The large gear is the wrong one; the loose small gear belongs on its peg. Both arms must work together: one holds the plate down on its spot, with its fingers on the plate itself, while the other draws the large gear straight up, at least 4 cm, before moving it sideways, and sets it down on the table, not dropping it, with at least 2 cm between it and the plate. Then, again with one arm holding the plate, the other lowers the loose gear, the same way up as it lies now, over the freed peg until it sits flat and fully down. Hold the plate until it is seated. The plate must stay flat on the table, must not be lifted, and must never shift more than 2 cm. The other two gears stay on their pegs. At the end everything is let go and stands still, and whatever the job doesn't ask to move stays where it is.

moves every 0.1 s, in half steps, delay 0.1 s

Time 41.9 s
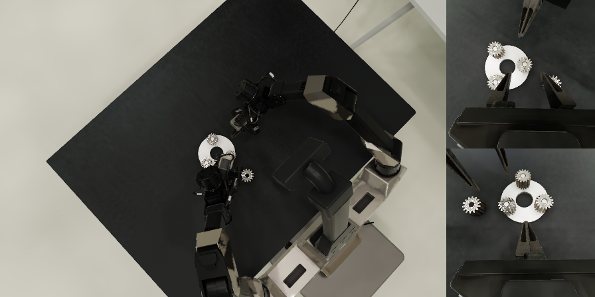C582 R502773299445562444431504572000 L499765275519571568596500473062

R488452491497498514500 L499494498
R486456488497498514500
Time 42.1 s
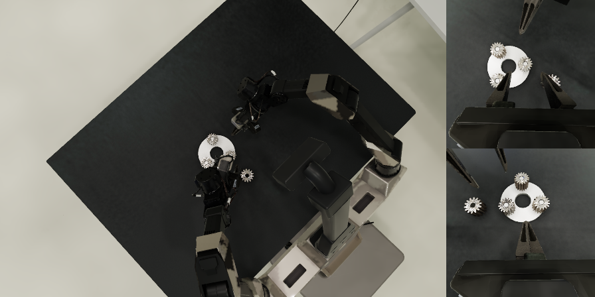C582 R502771300444562445431503573000 L499764275519571568596500473062

R486458488495496513500
R486456488495496513500
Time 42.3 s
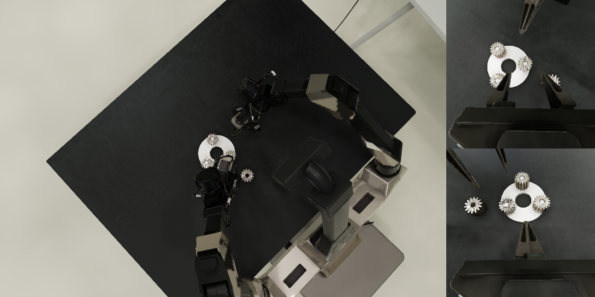C582 R502771299444561444431503573000 L499764275519571568596500473062

R489466493498498510500
R494478492499498506500
